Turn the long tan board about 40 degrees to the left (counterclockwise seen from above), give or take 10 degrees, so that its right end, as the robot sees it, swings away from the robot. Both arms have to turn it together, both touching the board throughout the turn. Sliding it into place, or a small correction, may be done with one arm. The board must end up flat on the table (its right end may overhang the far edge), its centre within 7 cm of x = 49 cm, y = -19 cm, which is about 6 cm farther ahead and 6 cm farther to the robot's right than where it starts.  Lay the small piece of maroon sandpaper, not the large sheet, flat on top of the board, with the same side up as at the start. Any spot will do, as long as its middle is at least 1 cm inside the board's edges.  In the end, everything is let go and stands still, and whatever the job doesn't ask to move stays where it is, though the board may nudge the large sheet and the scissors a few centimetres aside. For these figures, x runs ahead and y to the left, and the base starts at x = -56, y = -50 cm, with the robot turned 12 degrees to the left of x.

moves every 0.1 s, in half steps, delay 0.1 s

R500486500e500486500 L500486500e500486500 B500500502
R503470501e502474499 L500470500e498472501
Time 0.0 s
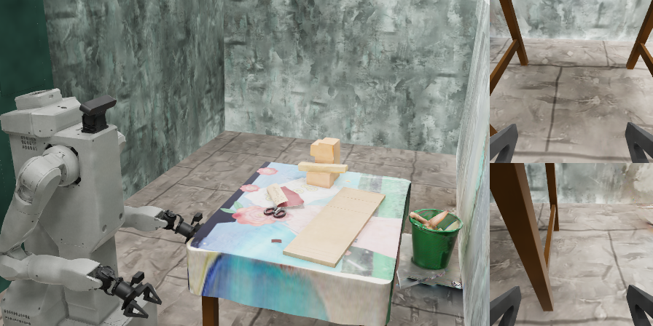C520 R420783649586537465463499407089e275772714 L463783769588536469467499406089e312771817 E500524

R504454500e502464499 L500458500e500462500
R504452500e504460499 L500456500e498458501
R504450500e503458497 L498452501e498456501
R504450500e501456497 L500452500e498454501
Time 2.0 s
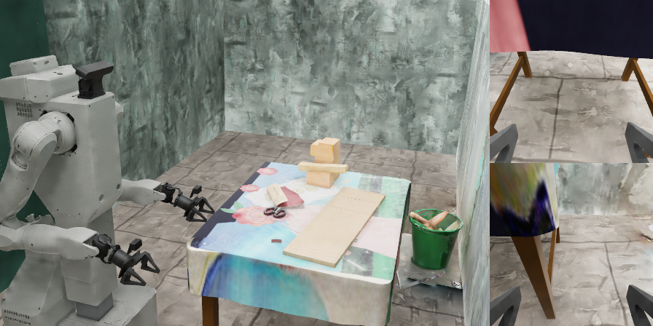C520 R420749649586537465463499407089e275739714 L463750770588537469467499406089e312738817 E500524

R503454501e500456500 L498454501e498454501
R502452499e502456499 L500454500e500454500
R502452499e502456499 L500454500e500454500
R502454499e500456500 L500454500e500454500
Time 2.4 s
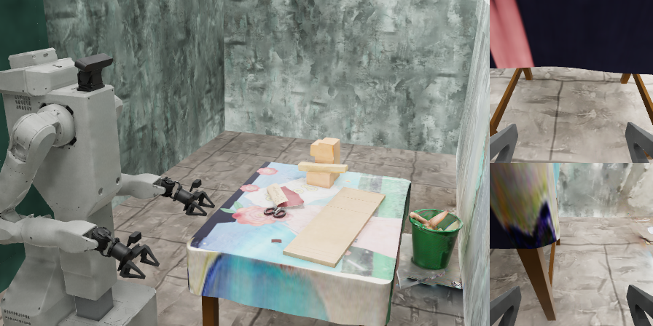C520 R420742649586537465463499407089e275732714 L463743770588537469467499406089e312731817 E500524

R502454499e499456498 L500454500e500454500
R500454500e499456498 L500454500e500456500
R500454500e500456500 L500454500e500456500
R500454500e500456500 L500456500e500454500
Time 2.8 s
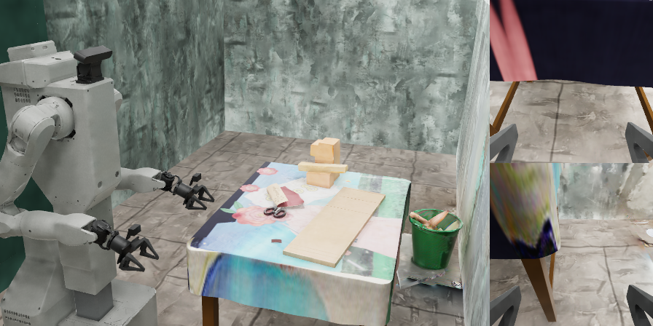C520 R420735649586537465463499407089e275725714 L463736770588537469467499406089e312724817 E500524

R502454499e502456499 L500454500e500454500
R502452499e501456497 L500454500e500454500
R502454499e501456497 L498454501e498454501
R502454499e500456500 L498456501e498454501
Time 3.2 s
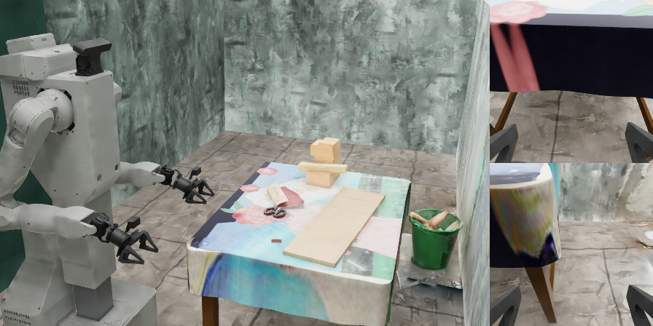C520 R420728649586537465463499407089e275718714 L463729770588537469467499406089e312717817 E500524

R501454502e500456500 L500454500e500456500
R500454500e500456500 L500454500e500456500
R500454500e500456500 L500454500e500456500
R502452499e502456499 L500456500e500454500
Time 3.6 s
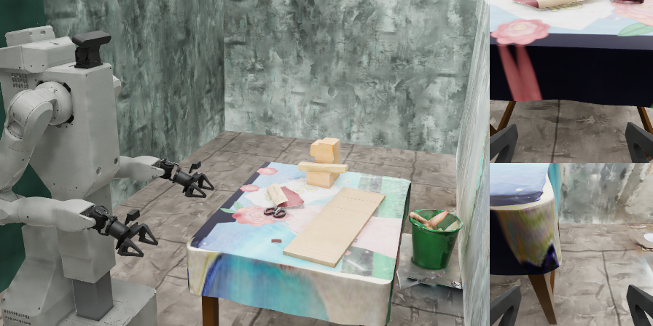C520 R420721649586537465463499407089e275711714 L463722770588536469467499406089e312710817 E500524

R502452499e501456497 L500454500e500454500
R502452499e501456497 L500454500e500454500
R502454499e500456500 L500456500e500454500
R502454499e500456500 L500456500e500454500
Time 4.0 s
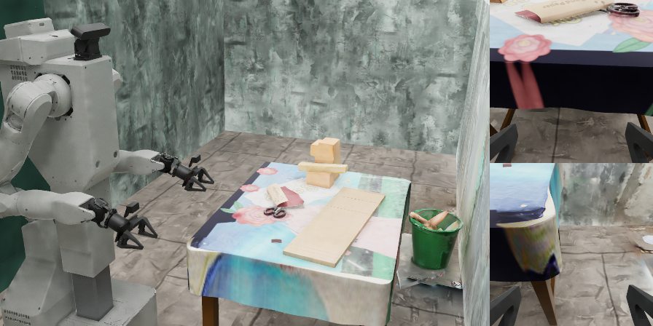C520 R420714649586537465463499407089e275704714 L463714770588536469467499406089e312703817 E500524

R500454500e500456500 L500456500e500454500
R500454500e499456498 L500454500e500456500
R502454499e499456498 L500454500e500456500
R502454499e502456499 L500456500e500454500
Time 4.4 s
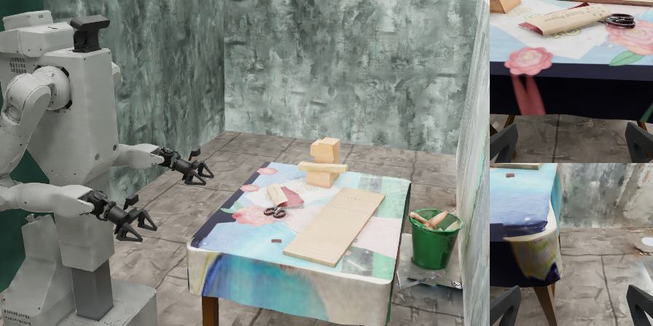C520 R420707649586537465463499407089e275697714 L463708770588536469467499406089e312696817 E500524

R502454499e500456500 L500456500e500454500
R500454500e500456500 L500456500e500454500
R502452499e499456498 L500454500e500456500
R502464499e502466499 L500466500e500464500
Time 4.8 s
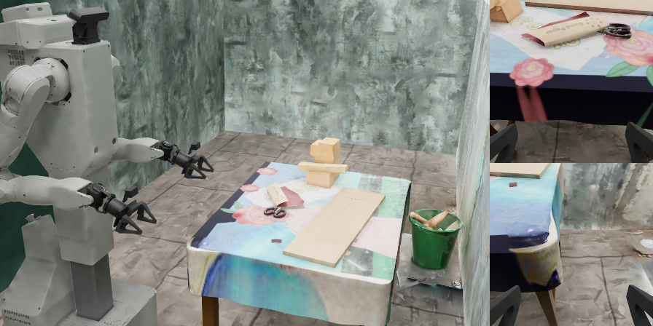C520 R420700649586537465463499407089e275690714 L463700770588536469467499406089e312689817 E500524

R502478499e502480499 L500480500e500478500
R500492500e500490500 L498492501e500490500
Re499492498 Le498492501
Re499494498 Le500494500
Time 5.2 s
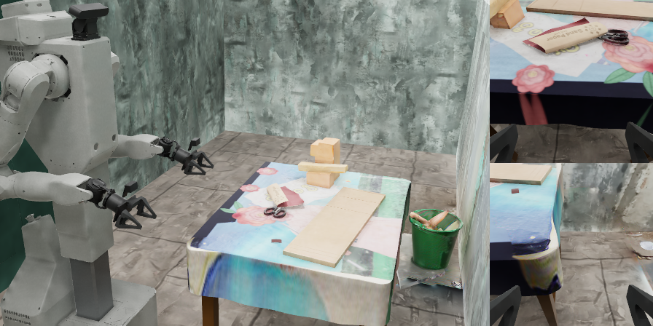C520 R420697649586536465463499407089e275687714 L463697769588536469467499406089e312686817 E500524

Re500494500 Le500494500
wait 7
B504502500
B509504499
B513506499
B517508498
B518509498
B518509498
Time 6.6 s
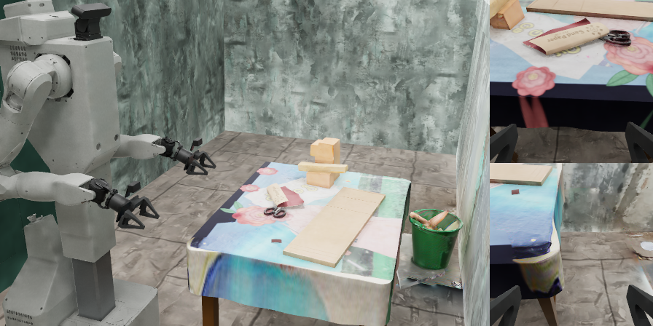C520 R423697649586536465463499407089e278687714 L466697769588536469467499406089e315686817 E500524

B518509499
B518509499
B518509498
B519509498
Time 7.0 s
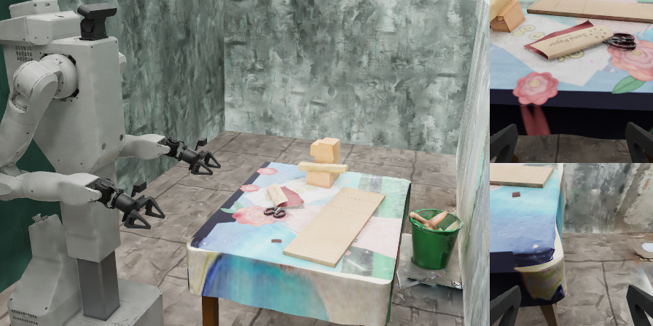C520 R427697649586536465463499407089e282687714 L471697770588536469467499406089e320686817 E500524

B519509498
B519509498
B518509498
B518509498
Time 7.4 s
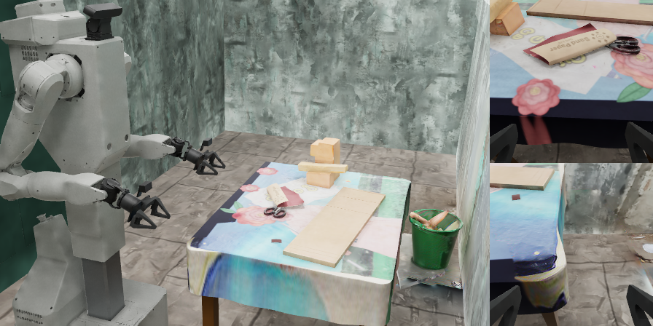C520 R432697649586536464462499407089e287687715 L477697769588536468466499406089e325686818 E500524

B518509498
B518509498
B518509498
B518509498
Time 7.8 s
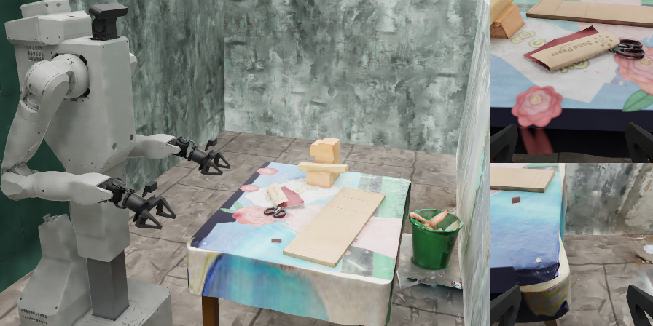C520 R437697649586536464462499408089e292687715 L482697769588536468466499406089e330686818 E500524

B518509498
B518509498
B518509498
B518509498
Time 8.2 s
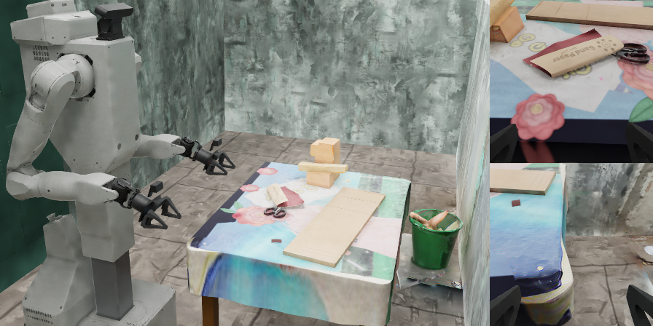C520 R441697649586536464461499408089e297687716 L487697769587536468466499406089e335686818 E500524

B518509498
B519509498
B519509498
B519509498
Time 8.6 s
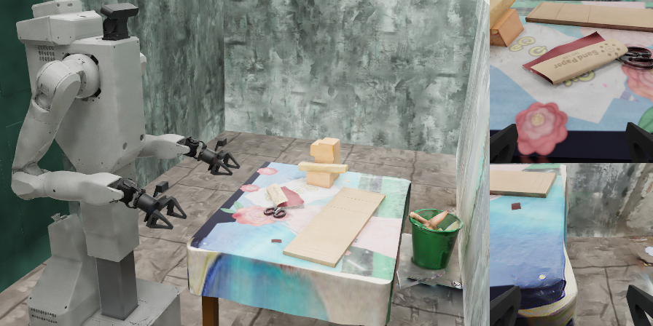C520 R446697649586536463461499408089e302687716 L492697768587536467465499406089e341686819 E500524

B518509498
B518509498
B518509498
B518509498
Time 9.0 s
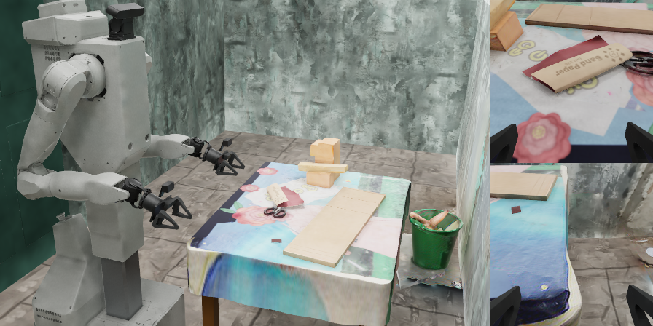C520 R450697649586536463461499408089e307687717 L497697768587536467465499406089e346686819 E500524

B518509498
B518509498
B518509498
B518509498
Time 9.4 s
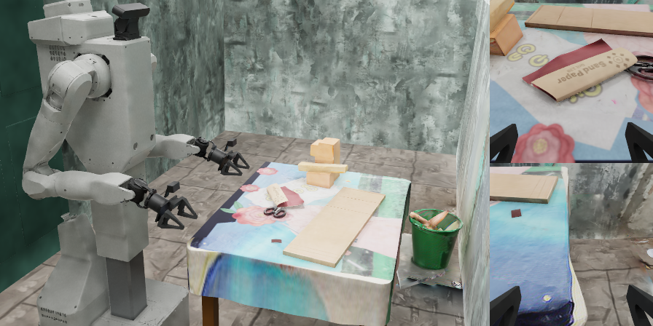C520 R455697648586536463460499408089e312687717 L502697767587536467465499407089e351686819 E500524

B518509498
B518509498
B518509498
B519509498
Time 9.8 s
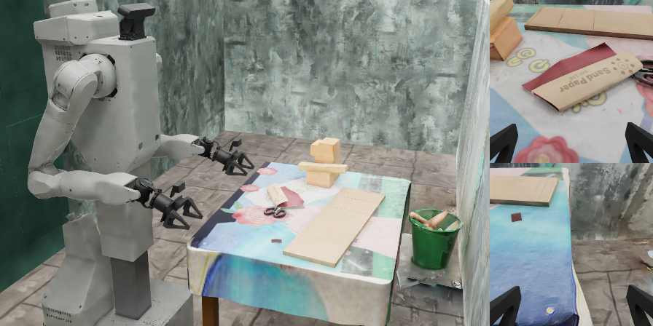C520 R459697648585536462460499408089e316687717 L507697767587536466464499407089e357686819 E500524

B519509498
B519509498
B518509498
B518509498
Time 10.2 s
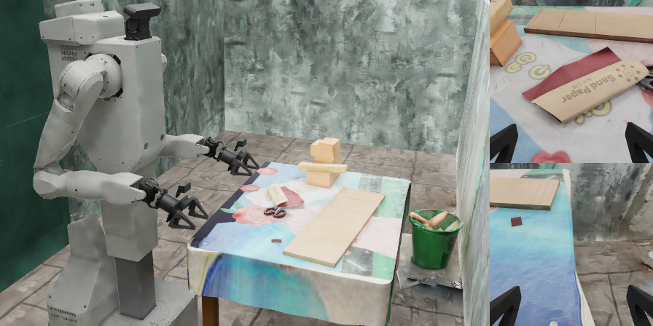C520 R464697648585536462459499409089e321687718 L512697767587536466464499407089e362686819 E500524

B518509498
B518509498
B518509498
B518509498
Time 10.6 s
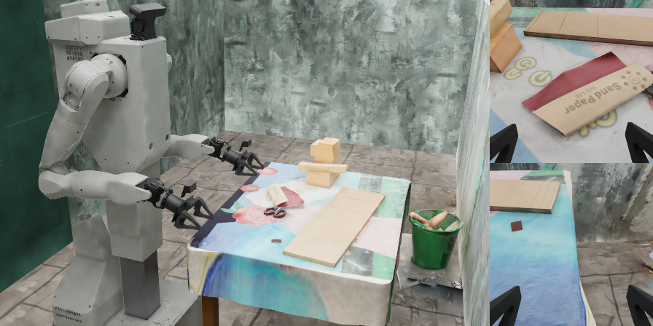C520 R469697648585536462459499409089e326687718 L517697766587536465463499407089e367686820 E500524

B518509498
B518509498
B518509498
B518509498
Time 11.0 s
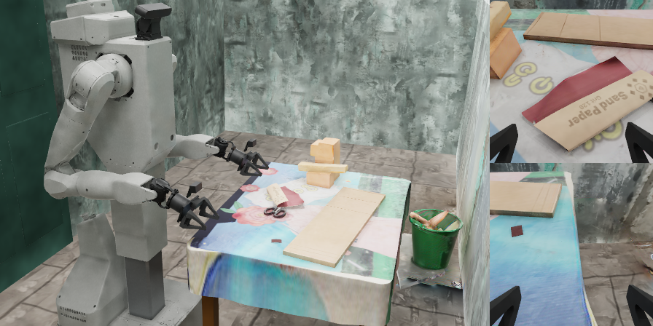C520 R473697647585536461459499409089e331687718 L522697766586536465463499407089e372686820 E500524

B518509498
B518509498
B519509498
B519509498
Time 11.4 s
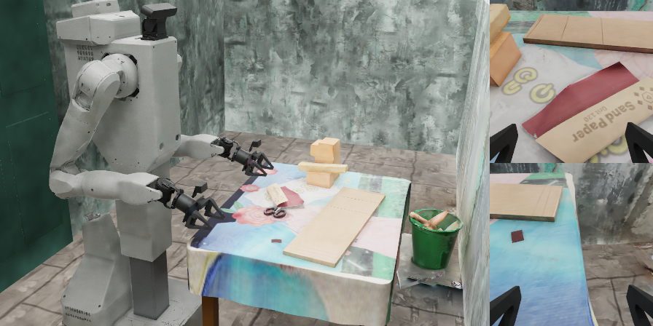C520 R478697647585536461458499409089e336687718 L527697765586536465463499407089e378686820 E500524

B519509498
B518509498
B518509498
B518509498
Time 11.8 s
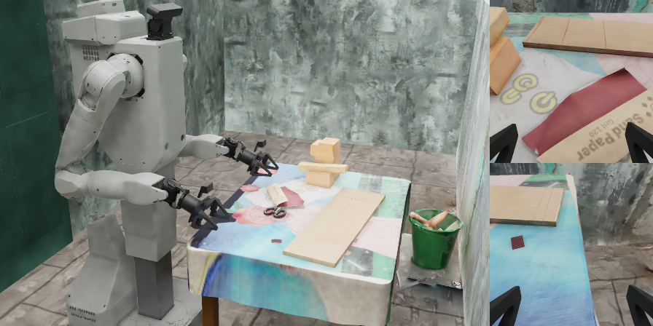C520 R482697647585536461458499409089e341687719 L532697765586536464462499407089e383686820 E500524

B518509498
B518509498
B518509498
B518509498
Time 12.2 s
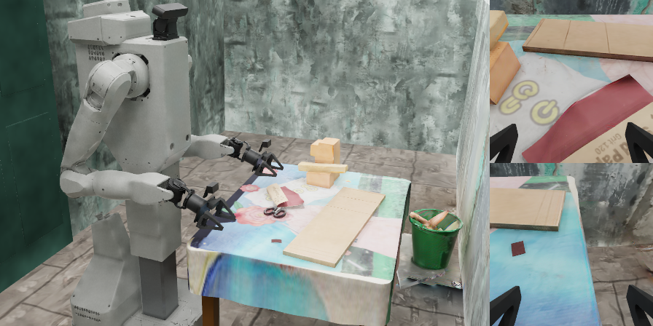C520 R487697646584536460458499409089e346687719 L537697764586536464462499408089e388686820 E500524

B518509498
B518509498
B518509498
B518509498
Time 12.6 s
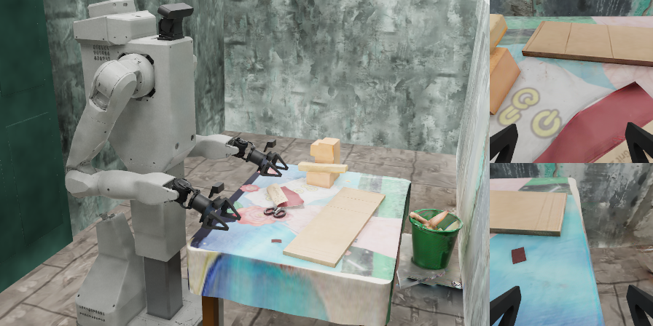C520 R491697646584536460457499410089e350687719 L542697763586536464461499408089e393686820 E500524

B518509498
B518509498
B518509498
B518509498
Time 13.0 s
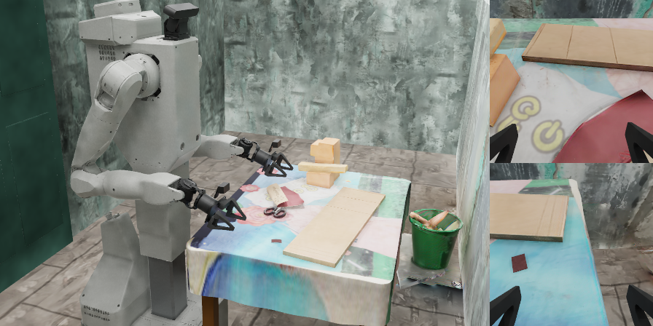C520 R496697646584536460457499410089e355687719 L547697763586536463461499408089e399686820 E500524

B519509498
B519509498
B519509498
B518509498
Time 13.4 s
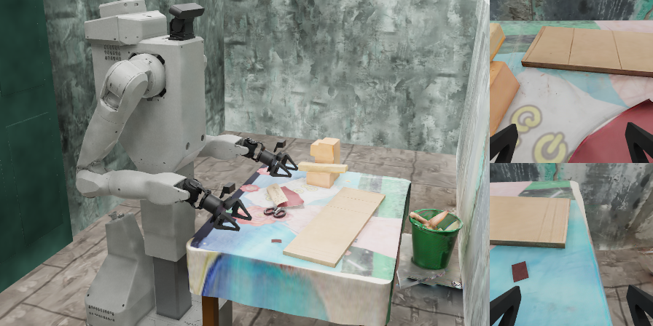C520 R501697645584536459457499410089e360687720 L552697762586536463461499408089e404686820 E500524

B518509498
B518509498
B518509498
B518509498
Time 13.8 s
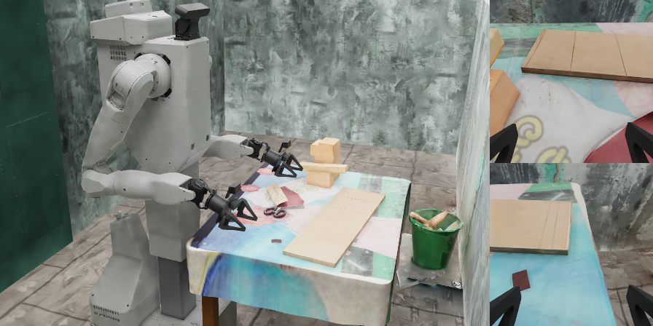C520 R505697645584536459456499410089e365687720 L557697762585536463460499408089e409686820 E500524

B518509498
B518509498
B518509498
B518509498
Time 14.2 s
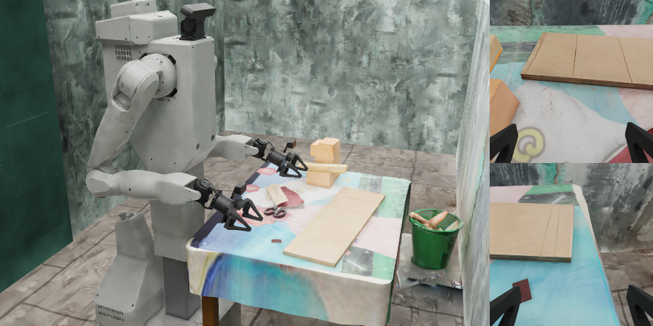C520 R510697644584536459456499410089e370687720 L562697761585536462460499408089e415686820 E500524

B518509498
B518509498
B518509498
B514507499
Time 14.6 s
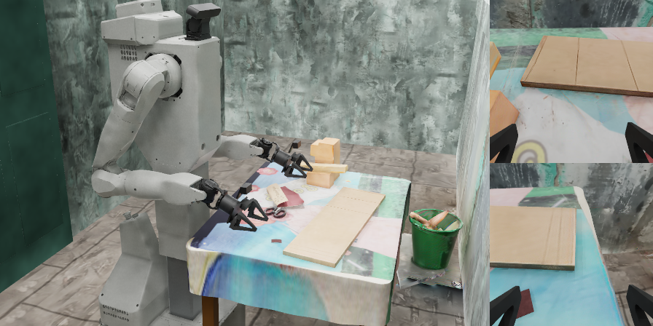C520 R514697644583536458455499411089e375687720 L567697760585536462460499409089e420686820 E500524

B509505499
B505503499
hold
hold
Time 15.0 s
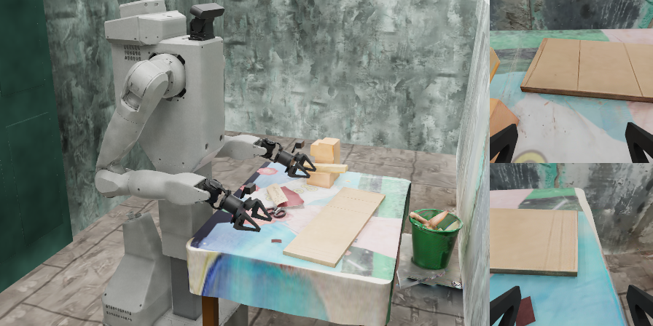C520 R517697643583536458455499411089e377687720 L570697760585536462459499409089e423686820 E500527

E500647
E500647
E500602
E500527
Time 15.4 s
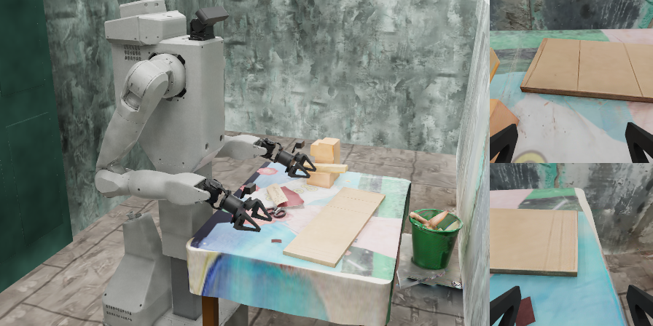C520 R517697643583536458455499411089e377687720 L570697760585536462459499409089e423686820 E500549

hold
hold
R503496501497494504500 L509494496504506500500
R506496504494490510500 L516492492509514500500
R513492505486480518500 L529484486515524499500
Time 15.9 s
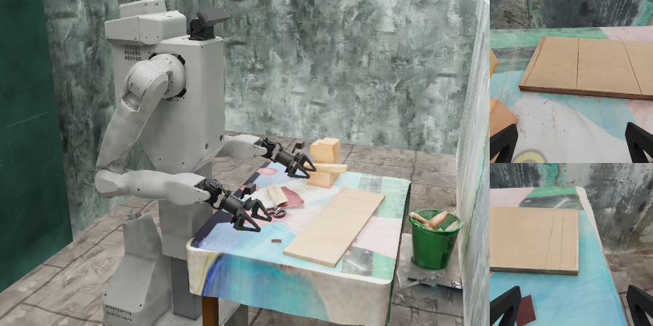C520 R517697644583538459457498410089e377687718 L570697759583538460457500410089e425686822 E500554

R512488503489484510500 L526482490513520498500
R514484502487480510500 L535478490517524499500
R520488508482470522500 L550478480525540501500
R528486511475460532500 L569474474534552502500e690486611
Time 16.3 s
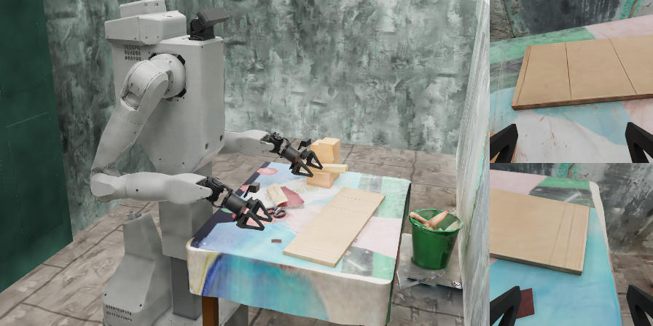C520 R519698646584544468470488405089e375687706 L575695756575543450442507419089e438688831 E500554

R533476504469456532494e508482317 L599460475539560499500e740466623
R537476509466450536494e522470299 L612458469545570501500e780438628
R540478514464446541482e537454279 L626462471553580504500e815404627
R541478512460440546485e556438259 L647460479559588503500e845370619
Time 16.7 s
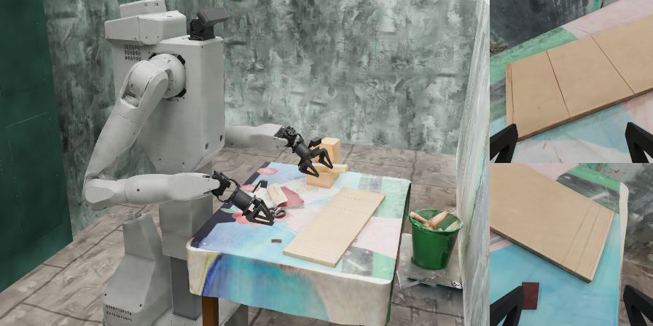C520 R524696649582554481495473404080e376686683 L583693751562550440425516436089e461686843 E500554

R542476509457436549478e577418242 L668462489566596504500e864338604
R545474505452432554486e598396232 L686462500572602503500e875314576
R545476505451428559478e622376230 L684464514572598501500e847312554
R533480491457444549485e605392279 L688466532572594501500e823312537
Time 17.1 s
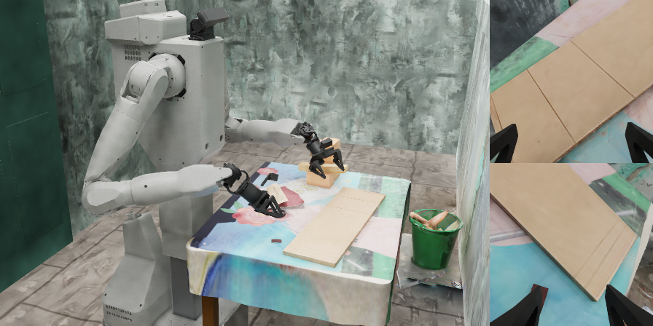C520 R530693654576564493523463410050e382681660 L591692744545558432411522460089e485680850 E500554

R533482486452440554492e623376284 L685470545572590501500e801316518
R523484478459454544500e600396328 L688470559572586501500e781318504
R516486473467466533500e578414370 L675470570566576499500e748330499
R519494475463460540486e594406371 L676474576566576499500e733338482
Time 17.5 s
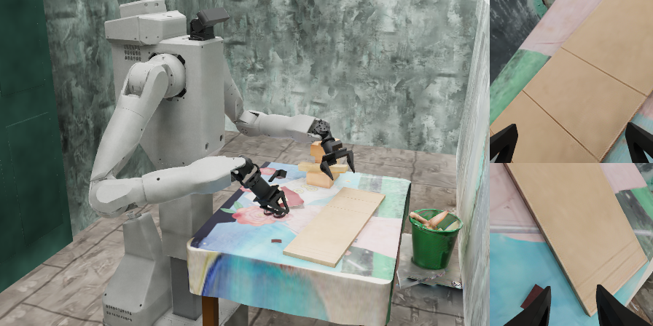C520 R534693658566575500547458423038e393673640 L599692739530565430405526484089e505673851 E500554

R516492473470470530486e575428407 L676476582568574499500e719344467
R522500481467462533492e592426410 L676478582568576499500e708352448
R519496484474470525500e572446437 L675480583566574499500e695360434
R519506484471462532486e582444439 L674488581569578500500e689366412
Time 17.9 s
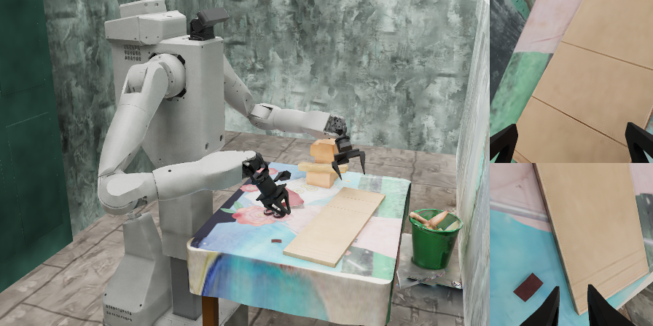C520 R536694658554584500565458437023e403664628 L608693739517574435404527506089e520665849 E500554

R516500483477472522486e561460460 L665488581566574499500e673376407
R517508485474466525493e569460463 L673498579572586501500e678372371
R514510487474460528491 L668512577576594501500e675372346
R512512488473458531491e574466474 L663524573580604502500e670372322
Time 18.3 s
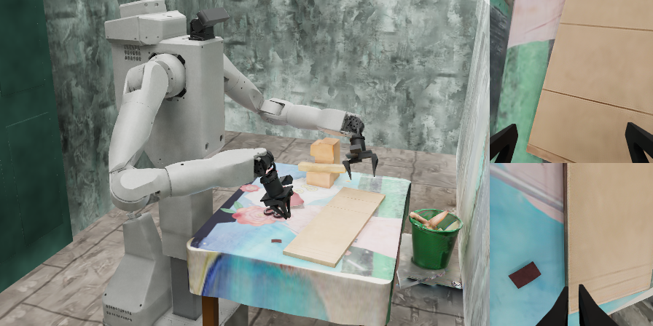C520 R537698658540592498583463458005e414659621 L619695742505582443407525528089e533658842 E500554

R509508487474462528500e567474483 L647532567580604502500e657378317
R514504487478468524500e559480490 L629536562580604502500e641384313
R516496497486478513500 L613530561573596501500e623392331
R513494498492486506500 L602520560568586499500e606398350
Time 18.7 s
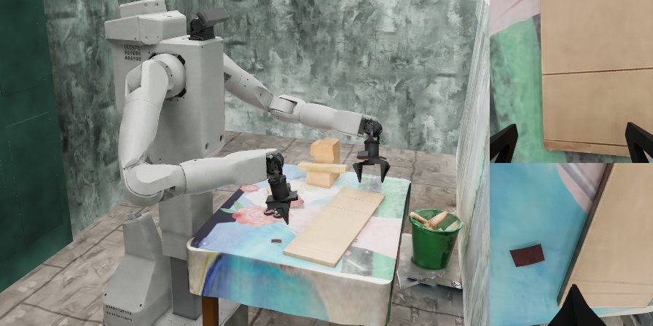C520 R537702656524597491596475484000e424654618 L627702744492590457417518554089e544651831 E500554

R505496497495494503500 L588504554556568498500e585412376
L572490545546552498500e565426403
L556480533532536498500e546444429
L538474515516520497500e529462458
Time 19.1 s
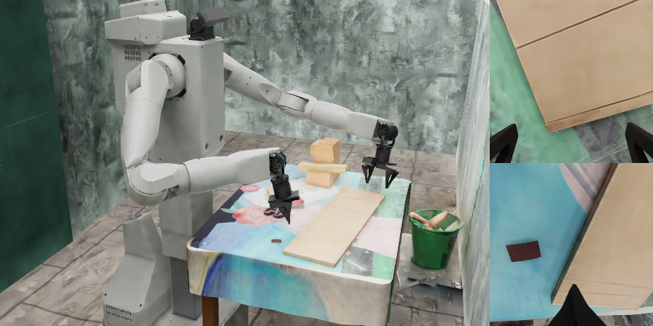C520 R538702656522597489597477489000e427653618 L635706751483597482436502577089e553644819 E500554

L520478495501506497500
L503490488
L497504499
L496504500
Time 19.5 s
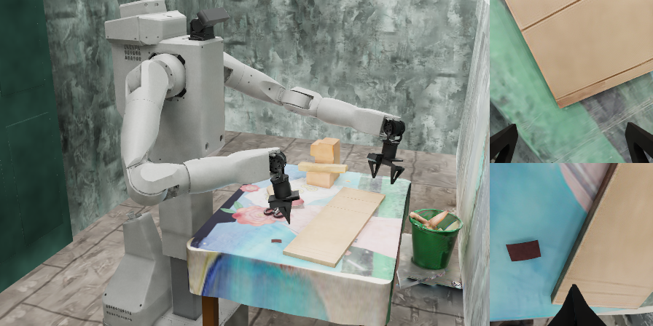C520 R538702656522597489597477489000e427653618 L640702751484598487440501580089e556639814 E500554

L497502499
hold
hold
hold
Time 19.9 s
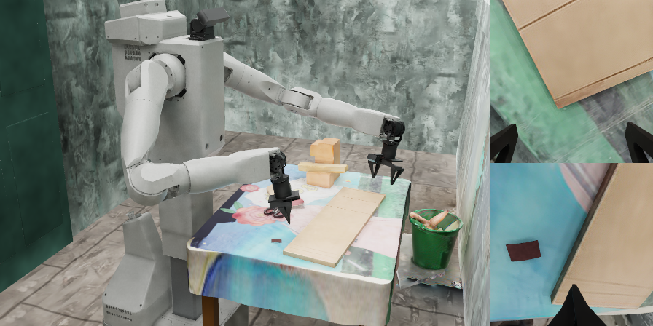C520 R538702656522597489597477489000e427654618 L640703751484598487441501581089e556640814 E500554

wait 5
R496516500506496508500 L495520503
R489536501510492517500 L491540504
R489556501510490522500 L489564505
R495564503510490522500 L489576505
R498550505512490521500 L493558499501498502500
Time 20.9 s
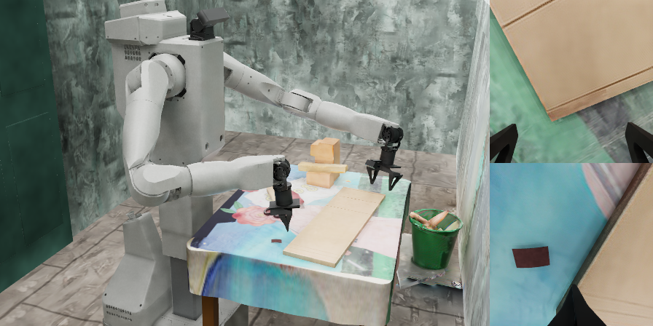C520 R536710655511599495599488494000e429655619 L639711752484598487441501581089e555642813 E500554

R500532504511490519500e532494502 L496536495
R508510498505496511500e526484494 L495514494
R518492491 L490502494
R522488490 L483498493e498496523
